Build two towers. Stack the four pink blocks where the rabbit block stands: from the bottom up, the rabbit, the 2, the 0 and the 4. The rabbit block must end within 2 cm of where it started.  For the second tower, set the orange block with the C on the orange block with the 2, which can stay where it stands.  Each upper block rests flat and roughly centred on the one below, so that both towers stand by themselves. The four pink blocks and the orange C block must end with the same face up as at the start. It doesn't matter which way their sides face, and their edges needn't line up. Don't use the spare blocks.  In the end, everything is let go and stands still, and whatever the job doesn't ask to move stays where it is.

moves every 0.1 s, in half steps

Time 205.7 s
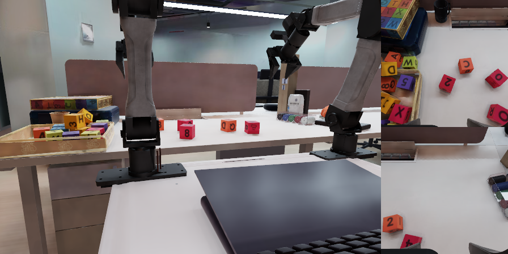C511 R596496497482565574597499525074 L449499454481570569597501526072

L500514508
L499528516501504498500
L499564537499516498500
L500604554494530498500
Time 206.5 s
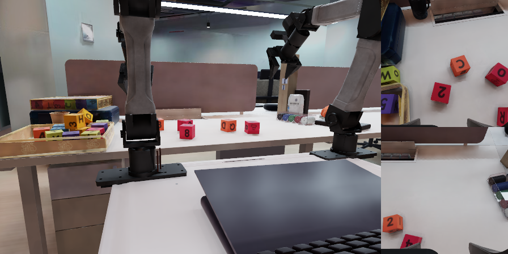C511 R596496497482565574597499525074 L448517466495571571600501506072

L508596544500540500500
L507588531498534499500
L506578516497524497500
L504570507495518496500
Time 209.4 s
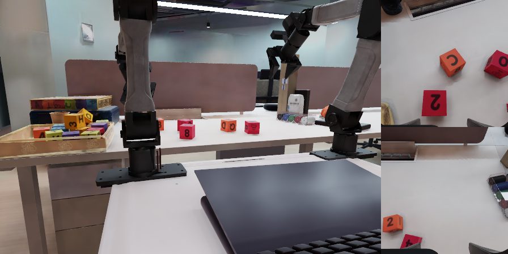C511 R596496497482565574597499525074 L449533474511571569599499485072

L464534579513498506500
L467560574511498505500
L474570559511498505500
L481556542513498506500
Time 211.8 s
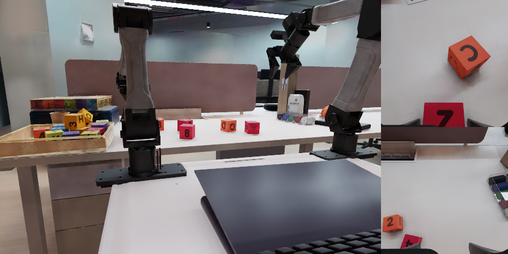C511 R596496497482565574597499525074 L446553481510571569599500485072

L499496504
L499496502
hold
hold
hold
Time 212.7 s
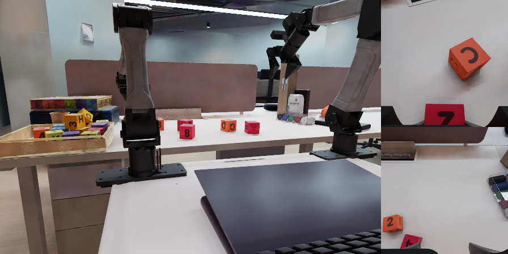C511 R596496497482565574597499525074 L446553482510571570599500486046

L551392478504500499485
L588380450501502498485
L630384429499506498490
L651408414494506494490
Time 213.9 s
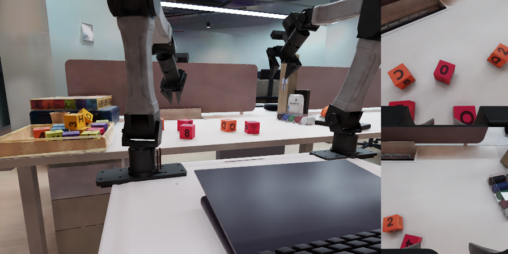C511 R596496497482565574597499525074 L485524469518568571596504472029

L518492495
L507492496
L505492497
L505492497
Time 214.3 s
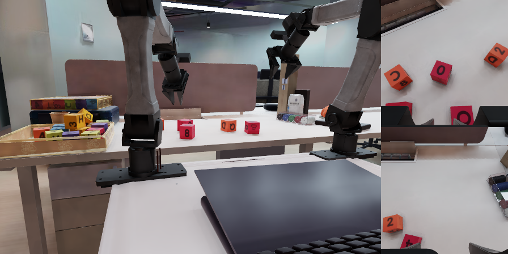C511 R596496497482565574597499525074 L486524469519568571596504471029

L489480509506500495540
L471468520507500490540
L433476520500498492532
L395488514494494494510
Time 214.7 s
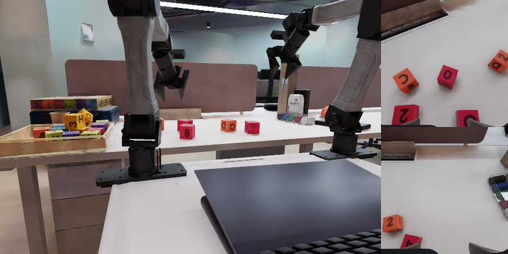C511 R596496497482565574597499525074 L479519472518564574597502474073

L389514508486494498500
L400540499482498499500
L435566493482502497500
L461578492487504496500
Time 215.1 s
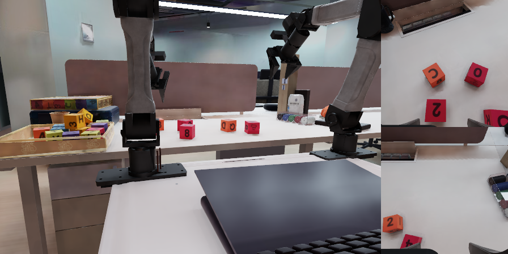C511 R596496497482565574597499525074 L462522475512567573598502481073

L485568493490506497500
L498562493493506496500
L502548492493506496500
L502534494495504496500
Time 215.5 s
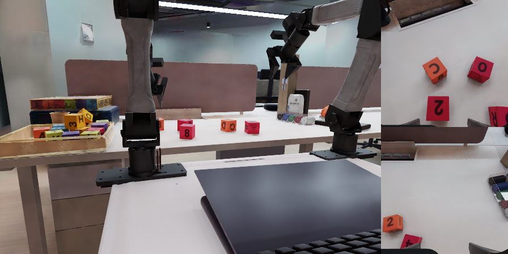C511 R596496497482565574597499525074 L461528475513569571598501480073

L502528494497504497500
L502528492495504496500
L503528490495502496500
L501530490495502496500
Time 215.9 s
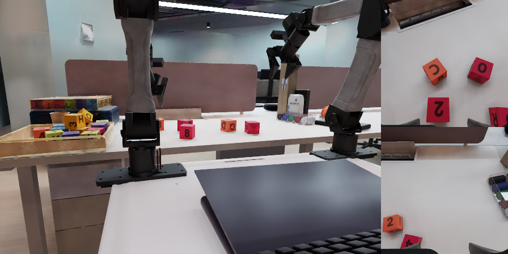C511 R596496497482565574597499525074 L461528475514569571598501479073

L501528490495502496500
L500520494
L501506498
hold
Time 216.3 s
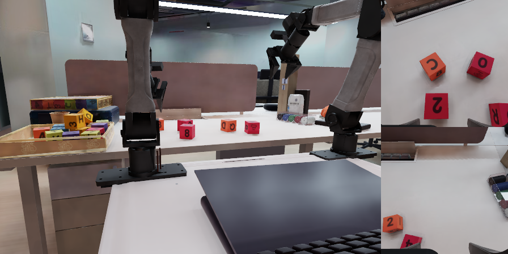C511 R596496497482565574597499525074 L461531474516570570598499479073

hold
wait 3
L490494518504498501500
L483492537510498503500
L479524548508498502500
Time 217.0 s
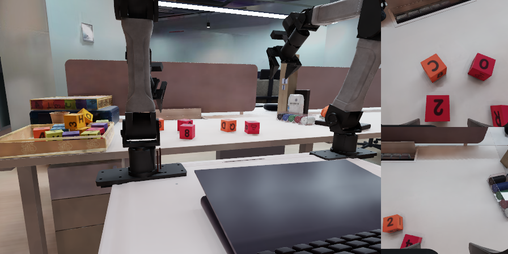C511 R596496497482565574597499525074 L460532475516570570598500479073

L479554556508498502500
L485570550506498502500
L489574536506498502500
L495568517
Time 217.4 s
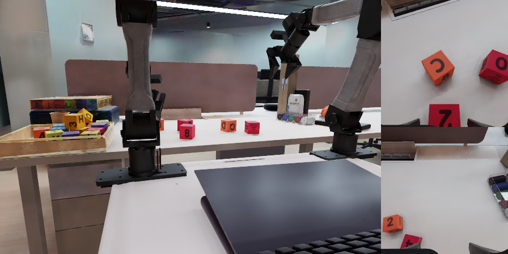C511 R596496497482565574597499525074 L458543480515570570598500479073

L495558509502498501500
L500540508
L502526509502500501500
L502512507
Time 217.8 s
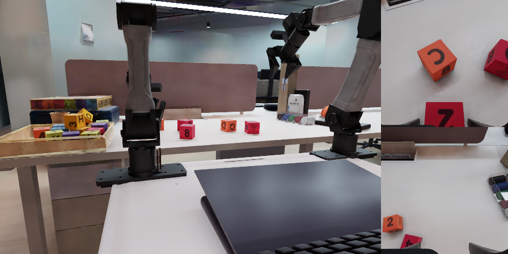C511 R596496497482565574597499525074 L458552480515570570598500479073

L500508506
L501506504
L501506502
L502508501
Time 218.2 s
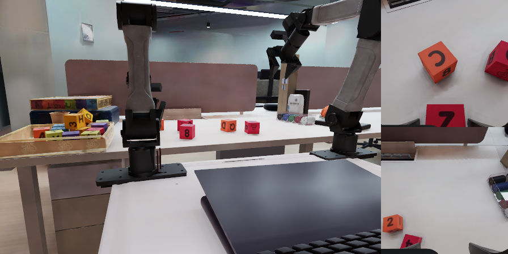C511 R596496497482565574597499525074 L458552481515569571598500479073

L502508499
L502506499
L502504499
hold
hold
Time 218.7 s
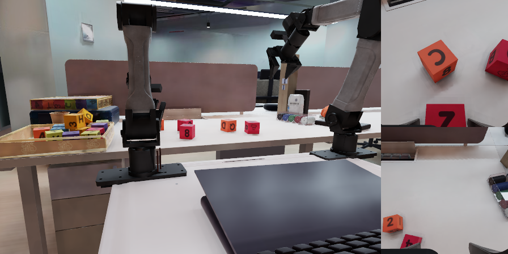C511 R596496497482565574597499525074 L458553481515570570598500479073

L500502500498500499460
L500502500499500502460
L503460505504500501470
L503416509508500502484
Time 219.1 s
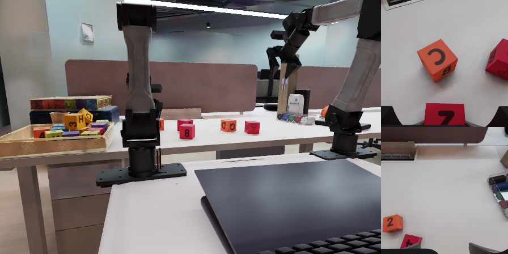C511 R596496497482565574597499525074 L458553481515570570598500479046

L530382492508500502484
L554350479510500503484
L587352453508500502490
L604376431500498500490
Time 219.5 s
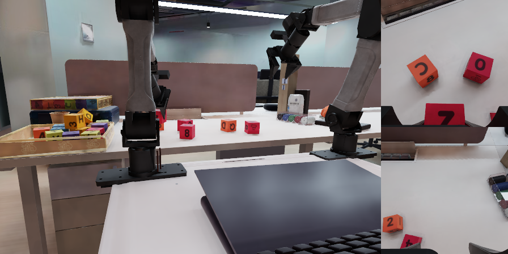C511 R596496497482565574597499525074 L469536477518567572597502474043

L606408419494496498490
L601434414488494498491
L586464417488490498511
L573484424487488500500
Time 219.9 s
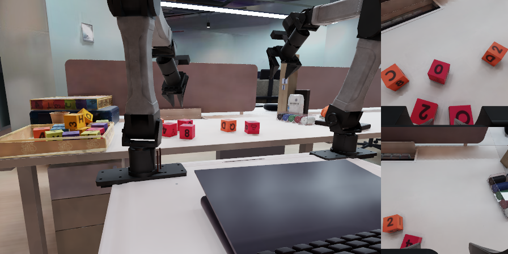C511 R596496497482565574597499525074 L489526468523567570595501469031

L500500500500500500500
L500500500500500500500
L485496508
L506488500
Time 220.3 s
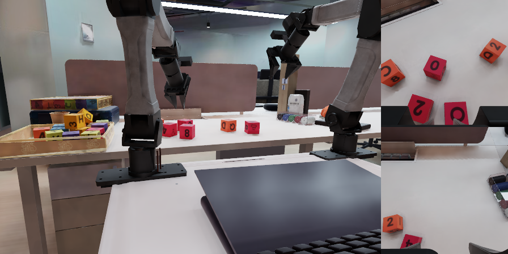C511 R596496497482565574597499525074 L490527467522569569595500470029

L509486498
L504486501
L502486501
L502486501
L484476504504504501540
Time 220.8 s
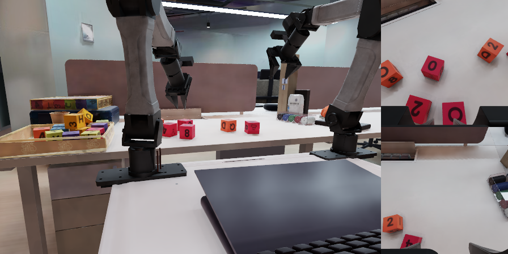C511 R596496497482565574597499525074 L490527466523569569595500469036

L469466507502508501540
L450462508500524500532
L434460511499536502510
L448498507498542501500
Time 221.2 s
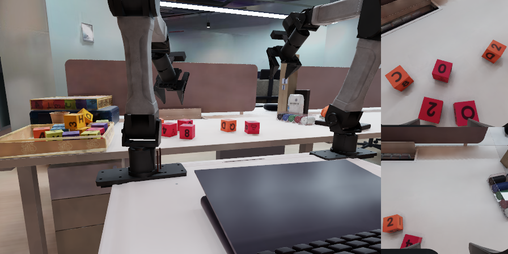C511 R596496497482565574597499525074 L481522469526567569593502463073

L471546498493544502500
L496562486489538501500
L503552484492528500500
L507532485494520498500
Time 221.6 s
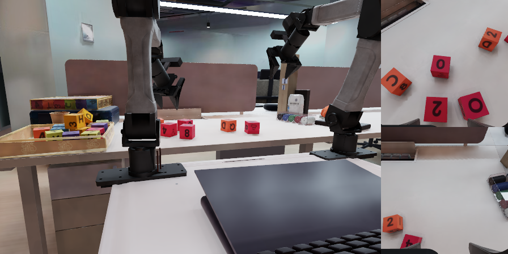C511 R596496497482565574597499525074 L479528469535569563586503449073

L501518490497510497500
L500514494497506497500
L498514493495504496500
L498516493494502498500
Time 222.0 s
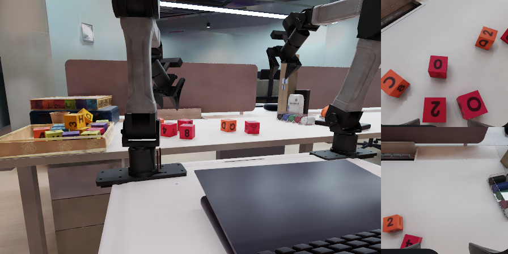C511 R596496497482565574597499525074 L479528469538568562584503446073

L496516493494502498500
L498514493
L498510493
L500506494
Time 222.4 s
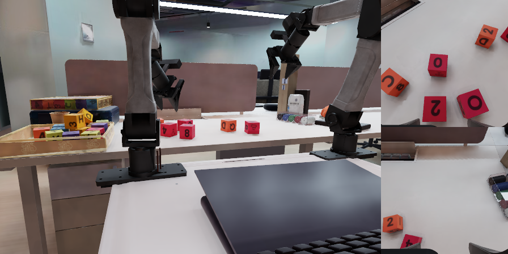C511 R596496497482565574597499525074 L478530469538569562584502446073

L502504494
L502504494
L499504496
L501502496
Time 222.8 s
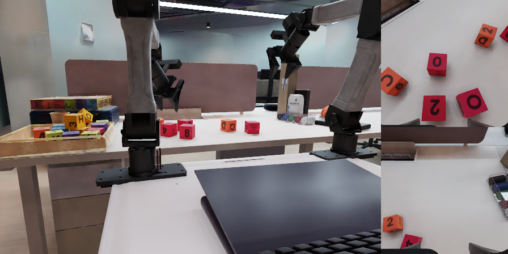C511 R596496497482565574597499525074 L479530469539569561584501445073

hold
hold
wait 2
L493496517504498499500
L488492534507498498500
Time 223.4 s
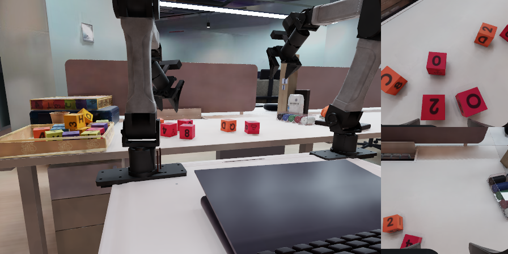C511 R596496497482565574597499525074 L479530468539570560584501445073

L486508552509498498500
L487518571515498500500
L490532574518500501500
L492544569518500501500
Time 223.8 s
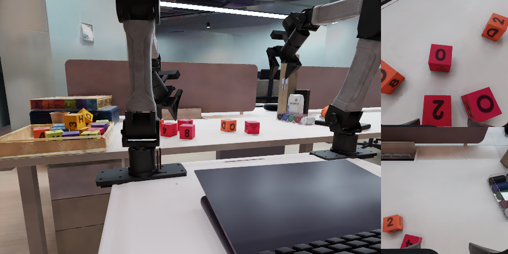C511 R596496497482565574597499525074 L477540472539572557584497446073

L494546553518500501500
L495552536515500500500
L496542526512500502500
L496530526512500502500
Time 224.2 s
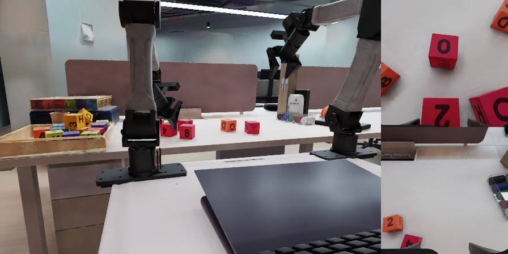C511 R596496497482565574597499525074 L477551474539573557584497446073

L498512527512500502500
L501506523512500502500
L502498521512500502500
L501494519510500501500
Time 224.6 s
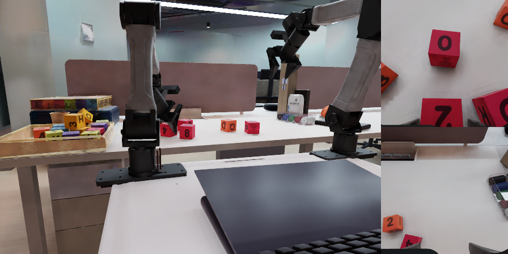C511 R596496497482565574597499525074 L477554474539572558584498446073

L501492519510500501500
L500492521510500501500
L501492519510500501500
L501492517508500500500
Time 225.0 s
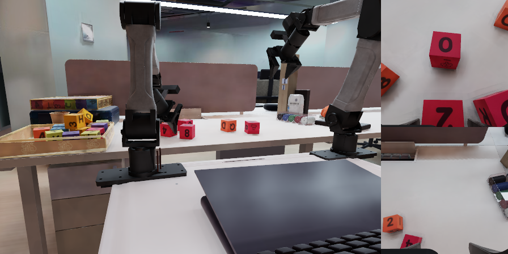C511 R596496497482565574597499525074 L477554475539571559584499446073

L500494515506500500500
L501496511
L500498506
L501496504
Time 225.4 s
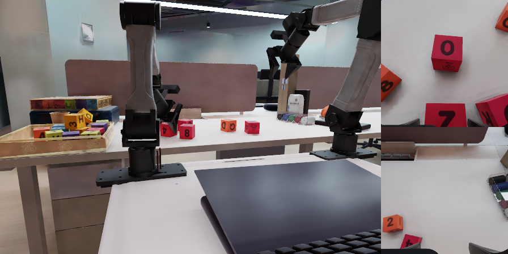C511 R596496497482565574597499525074 L477553476538570560584500446073

L501496502
hold
hold
L499498502500500500460
L500498500500500500460
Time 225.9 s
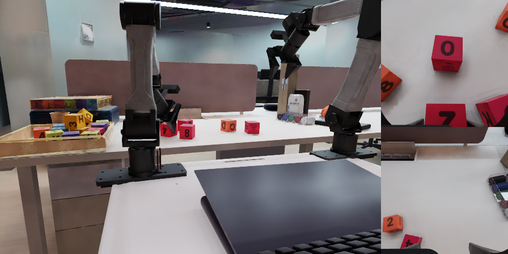C511 R596496497482565574597499525074 L477553477538570561584500446061

L500498500500500500470
L500498500500500500484
L500498500500500500484
L500498500500500500484
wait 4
L500454506504500499490
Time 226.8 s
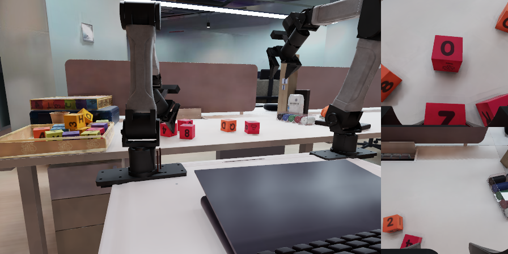C511 R596496497482565574597499525074 L477553477538570560584500446047

L498412512508500500490
L508366502508494500490
L517326493512488502490
L537346455504474499490
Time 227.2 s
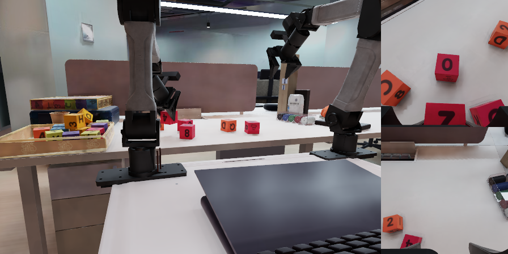C511 R596496497482565574597499525074 L478536478538567565585502448047

L555390421494462500490
L565446411489456497490
L561484416490452497490
L537524432490454497490
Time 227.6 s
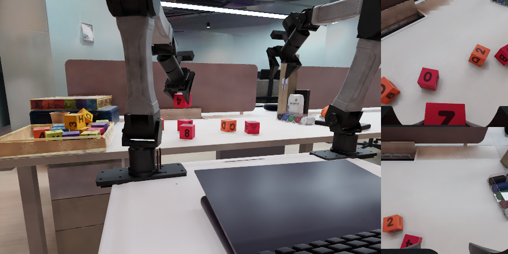C511 R596496497482565574597499525074 L493523467532564569591501458047

L518538449494458500490
L495552474493466502490
L485556493493472504490
L484534506499480504490
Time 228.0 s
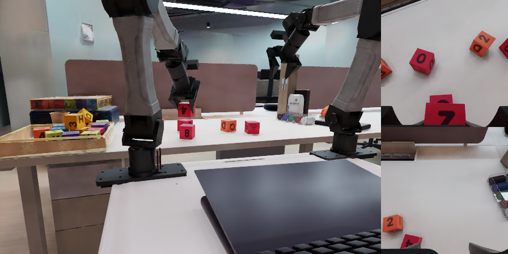C511 R596496497482565574597499525074 L495531461523570568595499469047

L487522509501486502490
L488514505501490502490
L491510503501490502490
L491510502501492502490
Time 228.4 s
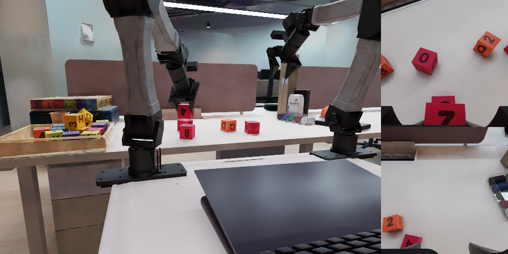C511 R596496497482565574597499525074 L495532462521570568596499471047

L491510502501492502490
L494510500
L496508499
hold
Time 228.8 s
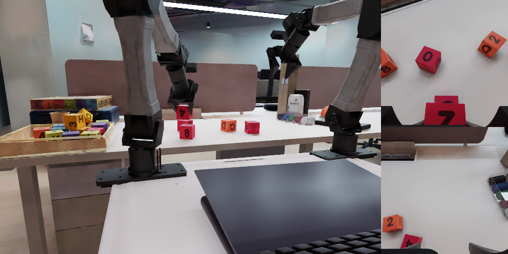C511 R596496497482565574597499525074 L494533462518570570597500474047

hold
hold
hold
L509502513505502497490
